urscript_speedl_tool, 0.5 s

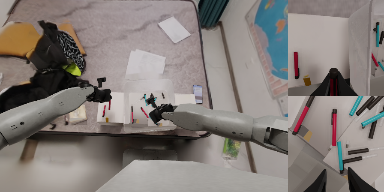R 60 854 211, -27 95 16, 79 13 59, 30. L -206 806 306, 30 93 20, 95 -30 -1, 9. Base. Head 0 68. Camera 1094, 0 93 37, 100 0 0

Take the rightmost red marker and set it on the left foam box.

speedl(in_tool([-0.020, 0.011, 0.067, -0.12, -0.04, -0.17]), a=5) # right
rq_move(169) # right
speedl(in_tool([-0.024, -0.091, 0.078, 0.32, -0.07, 0.04]), a=5) # left
rq_move(255) # left
set_base([0.000, 0.000, 0.000])
set_head([0.00, 0.00])
